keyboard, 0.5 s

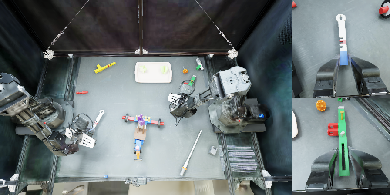R 242 951 452, 41 55 73, 89 -7 -45, 18. L -269 939 244, 28 73 62, 91 0 -41, 16. Camera 974, 1 91 42, 100 -2 0

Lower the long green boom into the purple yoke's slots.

R> r12 x18 L> x16
